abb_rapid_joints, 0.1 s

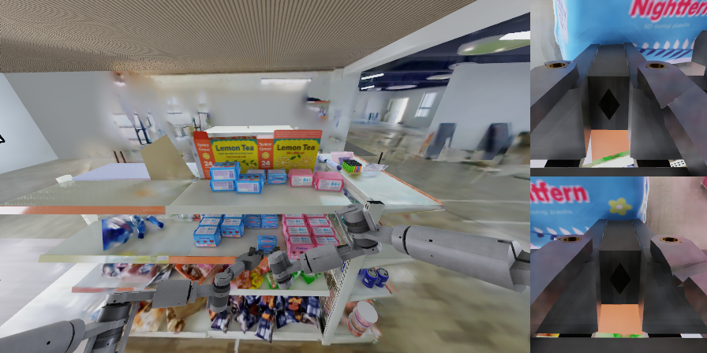R joints -26 99 -10 -57 13 71 113, 679 -39 30, 80 6 -60, 5 -100 -5, 0. L joints 54 88 -21 -67 23 48 -97, 678 41 24, 74 -37 -56, -29 -93 22, 0. Torso joints 151. Base. Camera 96 -1 792, 90 2 -44, 1 -100 -1
T_ROB_R: MoveAbsJ [-26.2,99.4,-10.4,-56.8,12.9,70.6,113.0], vmax, fine, tool0;
T_ROB_R: g_MoveTo 0.0;
T_ROB_L: MoveAbsJ [54.3,87.7,-20.7,-67.3,22.9,48.1,-97.5], vmax, fine, tool0;
T_ROB_L: g_MoveTo 0.0;
Set_torso [150.6];
Set_base [0.0,0.0,0.0];

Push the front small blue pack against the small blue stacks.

T_ROB_R: MoveAbsJ [-26.1,99.2,-10.2,-55.3,12.8,68.9,112.3], vmax, fine, tool0;
T_ROB_L: MoveAbsJ [53.0,88.3,-20.7,-65.1,22.1,46.7,-97.6], vmax, fine, tool0;
